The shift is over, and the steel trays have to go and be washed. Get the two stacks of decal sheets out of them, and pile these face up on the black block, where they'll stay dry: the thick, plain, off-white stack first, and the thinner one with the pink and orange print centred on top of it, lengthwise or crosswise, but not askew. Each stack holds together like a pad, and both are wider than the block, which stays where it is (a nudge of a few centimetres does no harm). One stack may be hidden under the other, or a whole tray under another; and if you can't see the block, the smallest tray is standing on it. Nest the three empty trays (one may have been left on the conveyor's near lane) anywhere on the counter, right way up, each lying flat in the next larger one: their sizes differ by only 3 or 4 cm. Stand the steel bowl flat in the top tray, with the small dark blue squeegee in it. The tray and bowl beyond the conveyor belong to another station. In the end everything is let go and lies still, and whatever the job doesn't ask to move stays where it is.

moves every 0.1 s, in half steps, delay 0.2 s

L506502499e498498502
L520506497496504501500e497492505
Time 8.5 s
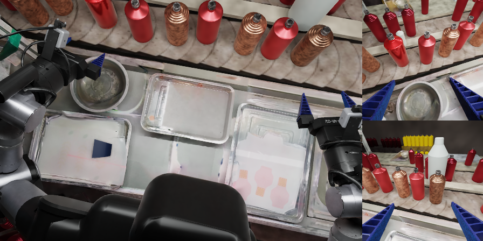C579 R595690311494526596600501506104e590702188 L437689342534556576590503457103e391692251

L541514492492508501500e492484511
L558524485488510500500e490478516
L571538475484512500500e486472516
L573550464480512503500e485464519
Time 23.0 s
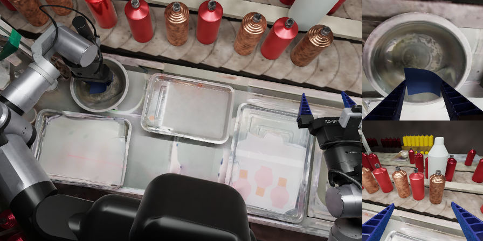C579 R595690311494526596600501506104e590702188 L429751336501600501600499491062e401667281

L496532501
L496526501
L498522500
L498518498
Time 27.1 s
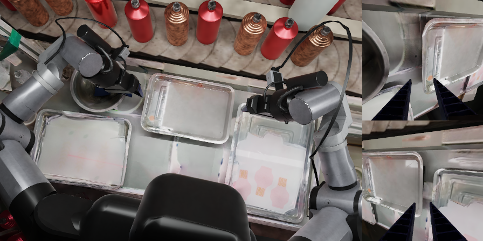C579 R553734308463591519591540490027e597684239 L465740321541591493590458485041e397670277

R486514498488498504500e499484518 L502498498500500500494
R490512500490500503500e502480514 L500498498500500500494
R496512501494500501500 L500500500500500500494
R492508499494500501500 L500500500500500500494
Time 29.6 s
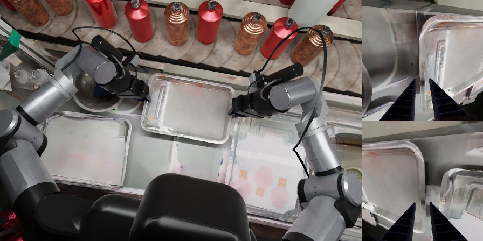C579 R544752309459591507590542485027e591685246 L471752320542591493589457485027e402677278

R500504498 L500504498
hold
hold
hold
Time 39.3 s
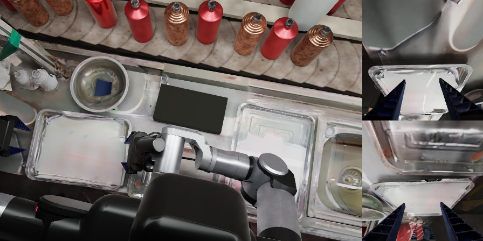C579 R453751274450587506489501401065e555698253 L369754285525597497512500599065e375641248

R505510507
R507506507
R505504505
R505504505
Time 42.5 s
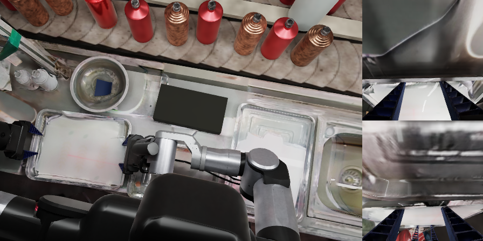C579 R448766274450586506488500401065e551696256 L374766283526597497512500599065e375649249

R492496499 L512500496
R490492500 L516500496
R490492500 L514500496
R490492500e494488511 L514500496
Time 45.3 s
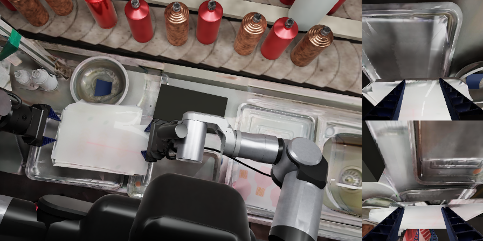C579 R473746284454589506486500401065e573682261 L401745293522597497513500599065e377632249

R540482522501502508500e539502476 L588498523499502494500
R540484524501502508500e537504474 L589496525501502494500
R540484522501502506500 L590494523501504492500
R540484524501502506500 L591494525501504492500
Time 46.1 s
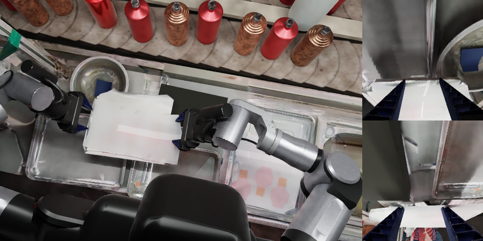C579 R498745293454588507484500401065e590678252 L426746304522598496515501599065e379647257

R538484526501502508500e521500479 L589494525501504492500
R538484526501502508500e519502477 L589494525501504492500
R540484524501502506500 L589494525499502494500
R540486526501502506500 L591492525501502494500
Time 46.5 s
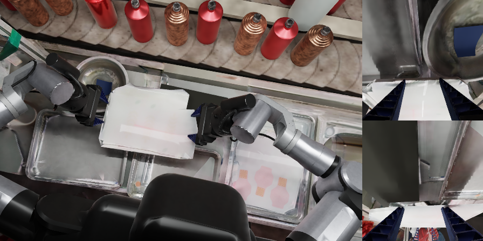C579 R512745298453588508483500401065e596676248 L441746310522597496516501599065e384656266

R540488526503502506500 L591492525501504492500
R540488524501502506500 L591492525501504492500
R542486524501502506500 L591492525501502492500
R540486526501502506500 L589492525501504492500
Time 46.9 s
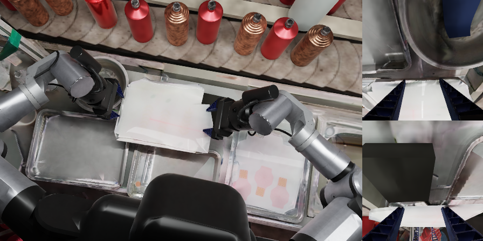C579 R524745302454588508482500402065e599674245 L452746315522598495517501598065e390662272

R536488523501502506500 L584492521499504492500
R515490516501502506500 L563492513501502494500
R506496513501500506500 L556500510501502494500
R506500511501500506500 L556506510499502494500
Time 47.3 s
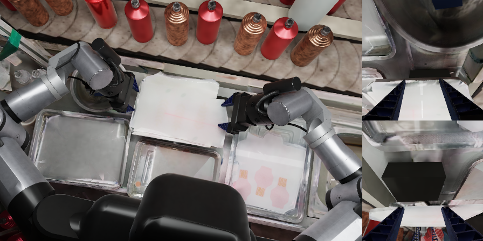C579 R535745306454588509481500402065e601673243 L464746320522597495518501598065e399667279

R504502512 L554504508499502494500
R491504507501500506500 L539508502501502494500
R483508505501500506500 L530512497501502492500
R478508503501500506500e490522500 L528512498501502492500
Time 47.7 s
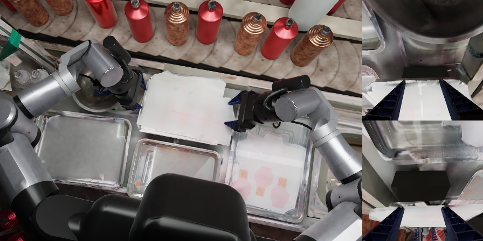C579 R539747308454588509480500402065e601674242 L468749321522597495519501598065e403669281

R480506503501498506500e490520500 L528508498501502494500
R480502503501498506500 L530506497499502494500
R480502501 L528506498499502492500
R478502501501500506500 L528506496501500494500
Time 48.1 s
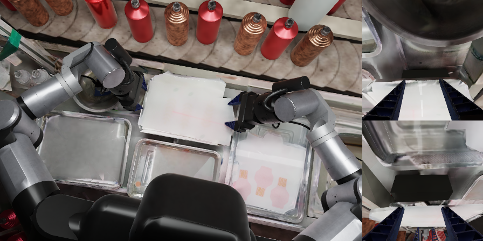C579 R540751308454588509480500402065e600676242 L468752322522597495519501598065e403670281

R478504503 L528506496501500494500
R480500503 L530502495501502492500
R478494503 L528496498501502492500
R478494501 L528496496499502494500
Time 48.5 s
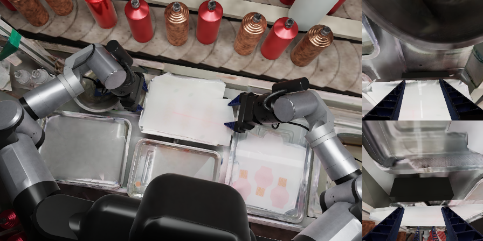C579 R540752308453588509480500402065e600677242 L468754322522597495519501598065e404671281

R478494501 L528496496499502494500
R478492501 L528494496499502492500
R478492501 L527494494499502492500
R478492501 L527494494499500494500
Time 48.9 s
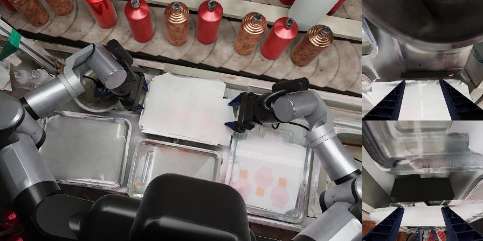C579 R540753308453588509480500402065e600677242 L468754322522597495519501598065e404672281

R478492501 L527494494501500494500
R478492501 L527494494501502494500
R478492501 L527494494499502492500
R478492501 L528494496499502492500
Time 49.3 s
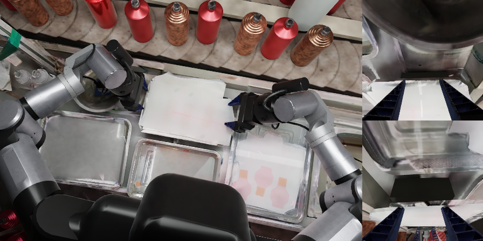C579 R540753308453588509480500402065e600677242 L468754322522597495518501598065e404672281

R478492501 L528494496499502494500
R478492501 L527494494501502494500
R478492501 L527494494501502494500
R478492501 L527494494499502492500
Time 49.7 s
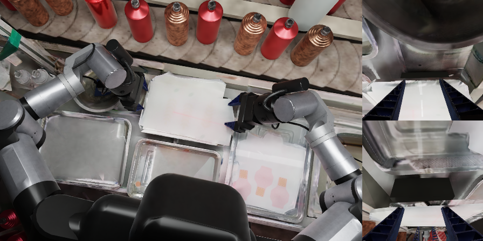C579 R540753308453588509480500402065e600677242 L468754322522597495519501598065e404672281

R478492501 L528494496499502492500
R478492501 L528494496499500494500
R478492501 L527494494501500494500
R478492501 L527494494501502494500
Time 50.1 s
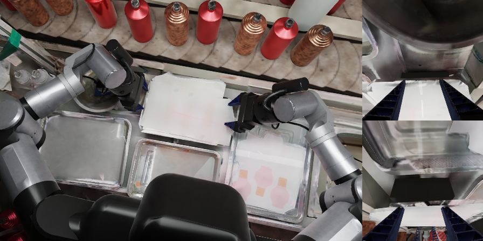C579 R540753308453588509480500402065e600677242 L468754322522597495519501598065e404672281

R478492501 L527494494501502492500
R478492501 L528494496499502492500
R478492501 L528494496499502492500
R478492501 L528494496499502494500
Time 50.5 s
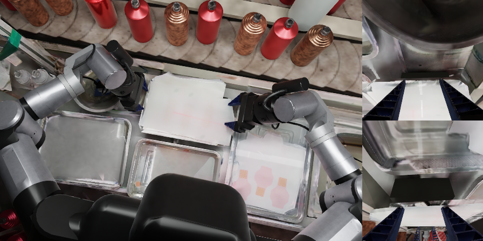C579 R540753308453588509480500402065e600677242 L468754322522597495519501598065e404672281

R478492501 L527494494501502494500
R478492501 L525494494501502494500
R478492501 L525494494499502494500
R478492501 L528494496499502494500
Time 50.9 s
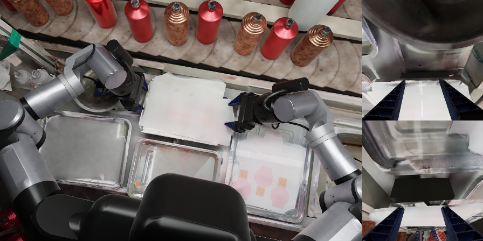C579 R540753308453588509480500402065e600677242 L468754322522597495519501598065e404672281

R478492501 L528494496499502494500
R476490502 L525494494499502492500
R476490502 L525494494501502492500
R478492501 L525494494501500494500
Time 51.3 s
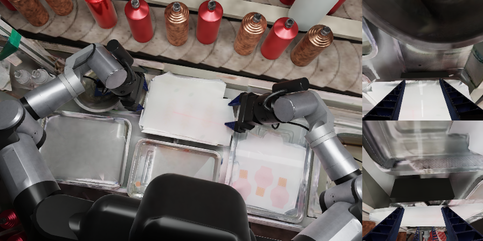C579 R540753308453588509480500402065e600677242 L468754322522597495519501598065e404672281

R478490501 L525494494499500494500
R476490502 L526494496499502494500
R476492502 L526494496499502494500
R478492501503498506500 L527494494499502494500
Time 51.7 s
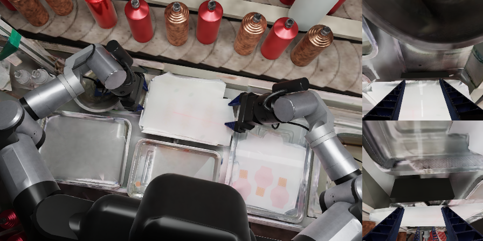C579 R540753308453588509480500402065e600677242 L468754322522597495519501598065e404672281

R478490501503498506500 L527494494499502494500
R478490501 L527494494499502494500
R478488503 L527494494501502492500
R478488503 L527494494501502492500
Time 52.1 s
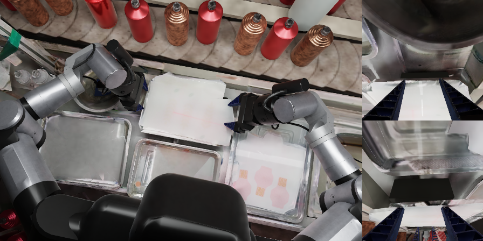C579 R540753308453588509480500402065e600678242 L468754322522597495519501598065e404672281

R478490503 L527494494499502494500
R478490503 L528494496499502494500
R478490503 L528494496499502494500
R478490503 L527494494501502492500
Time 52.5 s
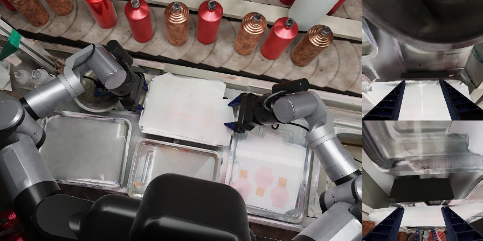C579 R540753308453588509480500402065e600678242 L468754322522597495519501598065e404672281

R478490503 L527494494501502492500
R478490503 L527492494499502494500
R478490503 L527492494499500494500
R478490503 L527494494499500494500
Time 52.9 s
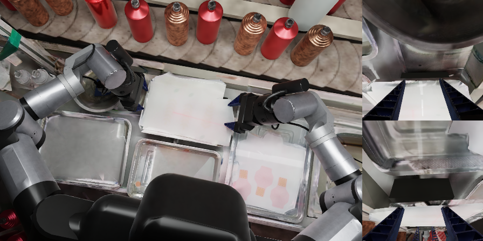C579 R540753308453588510480500402065e600678242 L468754322522597495519501598065e404672281

R478488503 L528494496501502492500
R478488503 L528494496501502492500
R492488501 L512492498501502494500
R508486497 L498490500499502494500
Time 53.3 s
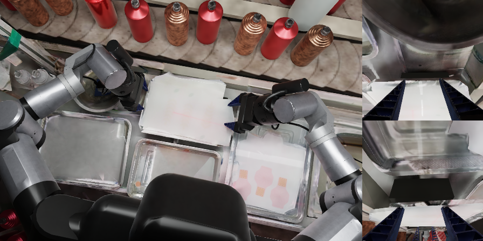C579 R540753308453588510480500402065e600677241 L468754322522597495518501598065e404671281

R517460495 L488462504
R526436496 L477440508
R534438487500500498500 L497438496
R540452474499500496500 L524446482
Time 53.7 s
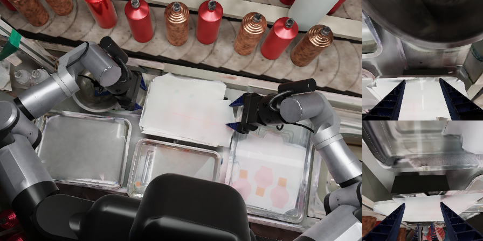C579 R542745307451586510480500402065e603674239 L465747322525597494519501598065e402669281

R547472462499498494500 L546464469501502496500
R550486456499500494500 L551478466
R552496454497500494500 L555488461
R552498454499500494500 L559492461
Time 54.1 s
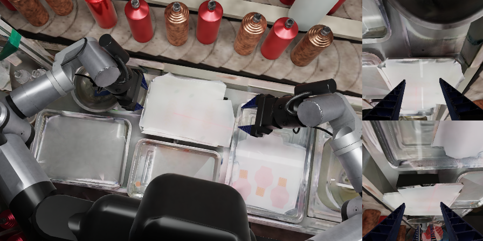C579 R553738299454589509480500402065e610666231 L473739316526596495518500598065e401666281

R554498453499500494500 L558496459500504498500
R554498453497500494500 L556496459
R554500455497500494500e515482455 L556498459500502498500
R554500455499500494500e513480453 L556498459
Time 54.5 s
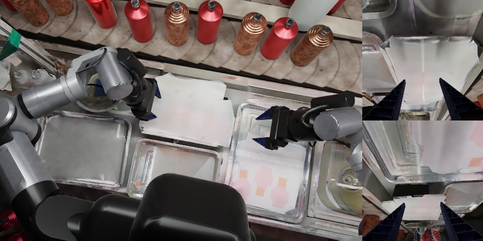C579 R563738291458590508480500402065e614662223 L484738309527596494519501598065e404667283

R554500455499502494500 L556500459502502498500
R554500455499502494500 L556500459
R554502453499500494500 L558500457499504496500
R554502453497500494500 L556498459
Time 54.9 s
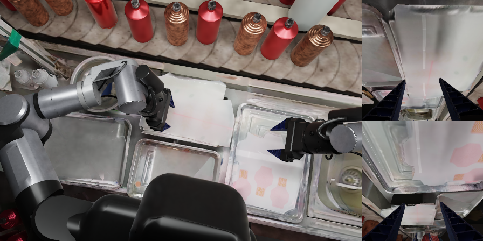C579 R575738282462592508480500402065e617656214 L495738301528596495519500598065e410670285

R554500455497502492500 L557500461
R554500455499502492500 L556500459
R552502454499500494500 L556500457500502498500
R554504453497500494500 L556498459
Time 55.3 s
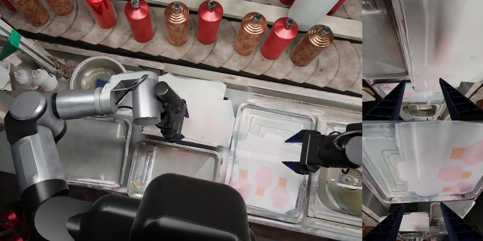C579 R586738272466594508480501402065e617647208 L507738292529595494520500598065e419673288

R552510458497502494500 L556498459
R552514460499502494500 L556500459502502498500
R549522460499502494500 L555504461
R547528460497502494500 L553506462500502498500
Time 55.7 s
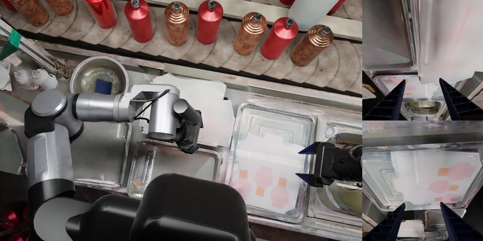C579 R598740263470595507480501402065e617640203 L520738283531595494520500598065e430677289

R541540461497502494500 L551510464
R540546468 L547514464500500498500
R536552468497500496500 L545522467
R536554470 L544528469
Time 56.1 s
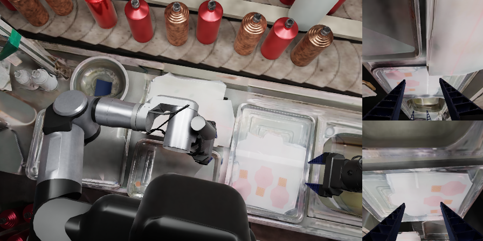C579 R605747257473596506480501402065e617640202 L529740276532595493521500598065e439679289

R521534481 L526518482
R509512493 L520522485
L524532484500500498500
L523534480
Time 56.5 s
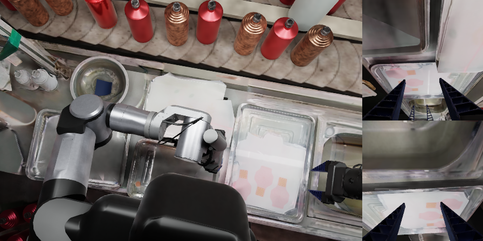C579 R609754253474596505479500402065e617644201 L535744272532595494521500598065e445683287

L511518490
L509514493
L511516492
L513518490
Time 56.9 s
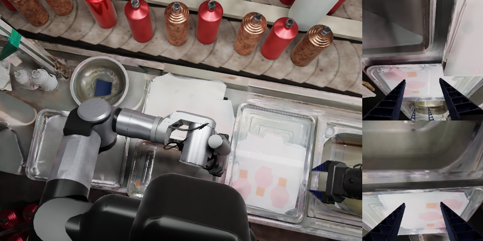C579 R610754253474596506479500402065e617644201 L538749270533594493521500598065e448685285

L511514492
L507512493
L507510495
L507510495
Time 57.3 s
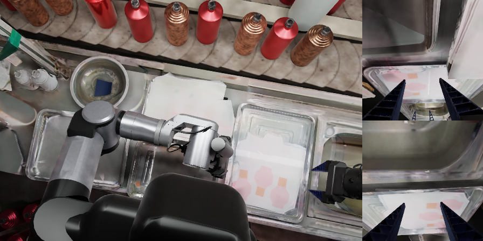C579 R610754253474596506479500402065e617644201 L540752268532594493521500598065e450687284

L507510495
L507510493
L505506495
L504502497e499494504
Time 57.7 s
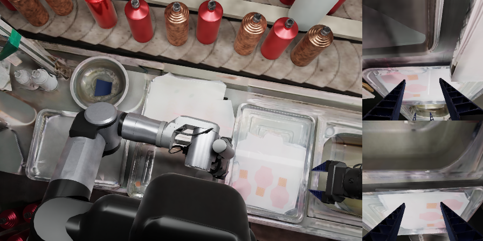C579 R610754253474596506479500402065e617644201 L541754268532594493521500598065e451687284

Le499494504
hold
hold
hold
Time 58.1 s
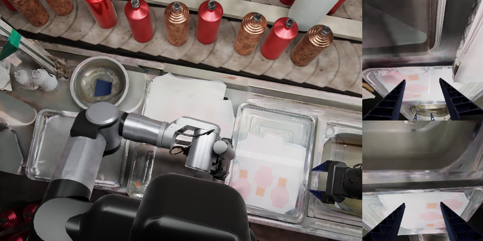C579 R610754253474596506479500402065e617645201 L542754267533594493521500598065e451687284

R498508498 L504508499
R498514498 L506514497
R498514500 L506514497
R498514500 L507516495
R496518501 L508518497
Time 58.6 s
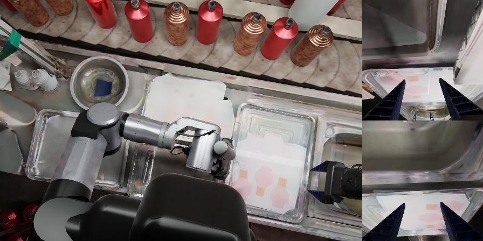C579 R609756253474596506480500402065e617646201 L543756267533594493521500598065e452688283

R498516498 L505514495
R498514500 L506514497
R498516500 L508516497
R498514500 L506516497
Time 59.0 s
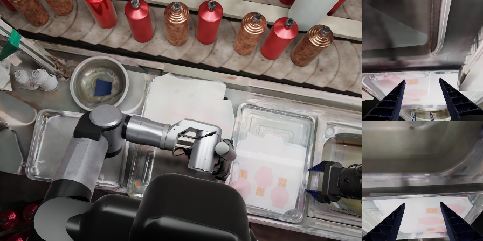C579 R609759253474596505480500402065e617649201 L544759267533594493521500598065e453689282

R498516498 L506516497e504496501
R498518500 L508518497e505494503
R498514498 L504512497
R498512500 L504512497
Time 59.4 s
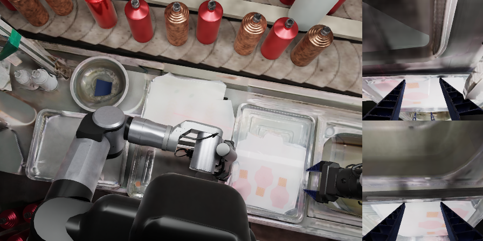C579 R608762253474596505480500402065e617652201 L545763267533594493521500598065e454689282

R498516500 L508516497
R498512500 L504512497
R498512500 L504512497
R498514500 L506514497
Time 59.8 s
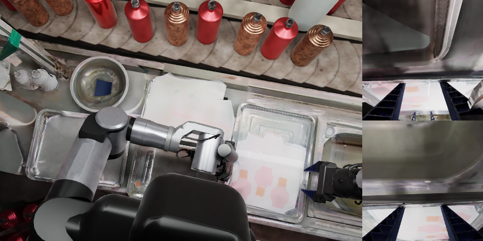C579 R607765253474596506480500402065e617654201 L546765266533594493521500598065e456690281

R500512498 L504512497
R498504500 L504504497
R494502501 L508500497e507490505
R490500502 L510500497e509488507
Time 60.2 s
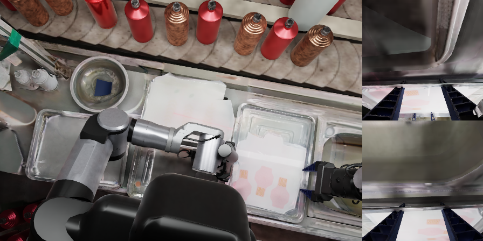C579 R607766253474596506479500402065e617656201 L546767266533594493521500598065e456690281

R488498502 L510498498
R490498502 L508496497
R490498502 L507494495
R492498501 L505496495
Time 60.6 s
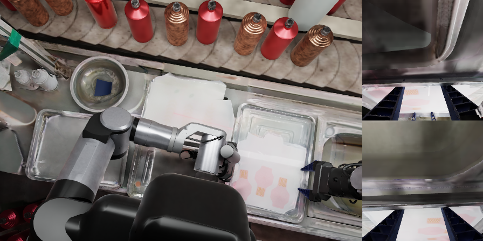C579 R605766253474596506479500402065e617655201 L548767266533594493521500598065e458689281

R494498501 L506496497
R496498501 L506498497
R496500501 L505496495
R496500501 L505496495
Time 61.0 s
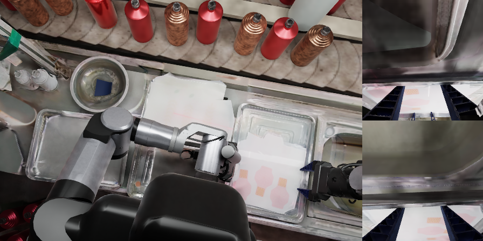C579 R605766253475597505479500402065e617655201 L548767266532594493520500598065e458688281

R496500501 L505496495
R496500501 L505496495
R496500501 L505496495
R496500501 L505496495
R496500501 L505496495
L506496497
R490494503 L508492497
R483490505 L512488496
R481466505 L515462494
R479442505 L517436491
R481432505 L519422493499502492500
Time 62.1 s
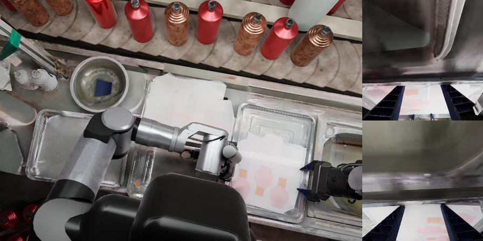C579 R604763253476597505479500402065e617651201 L547765266530595494520500598065e459687282

R480434503 L517420491499502492500
R482462503 L519448491499502492500
R482488503 L519476491499502492500e505484507
R480496503 L517488491499502494500e505490503
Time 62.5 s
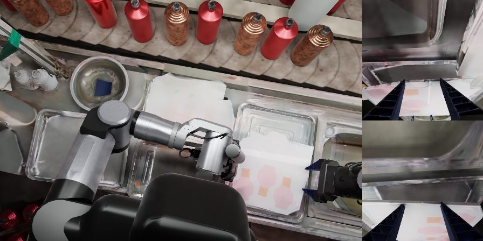C579 R604752254477597505479500402065e617641201 L547753266531595494520500598065e459683285

R480496503 L517488493499502494500
R482496503 L517488491499502494500
R482498503 L519488491499502494500
R482498503 L519488491499502494500
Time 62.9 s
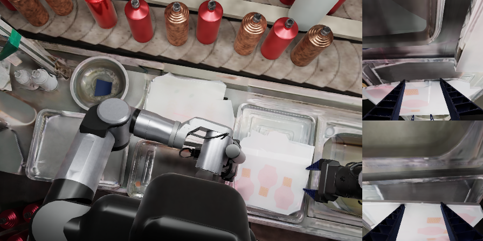C579 R604752254477597505479500402065e617638201 L547753267530595494520500598065e459680286

R482498503 L519488491499502494500
R482498503 L519488491499502494500
R482498503 L519488491499502492500
R482498503 L519488491499502492500
R482498503 L519488491499502492500
R477470508 L513460494499502494500
R471442510 L508432499499502494500
R455454525 L492442513499502492500
R441478535 L477466522499502492500
R430490543 L466482527497500494500
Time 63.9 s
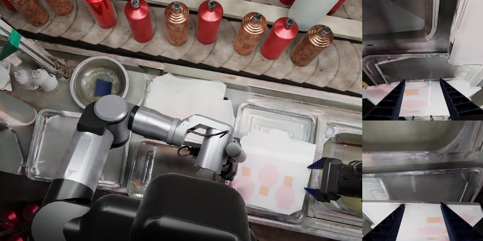C579 R601745255477597505478500402065e616636202 L545746269530595494520500598065e456678288

R428494547 L464486532499500494500
R426494548 L462490532499500494500
R428494547503496504500 L464490532497500492500
R428494547 L464490532497500492500
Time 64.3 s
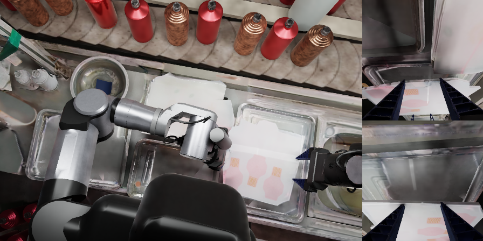C579 R589744265477597505479499402065e617644205 L532745278530595494520500598065e443676290

R428494547 L464490532499500494500
R428496547 L464488532499500494500
R428496547 L464488532499500492500
R428494547 L464490532499500492500
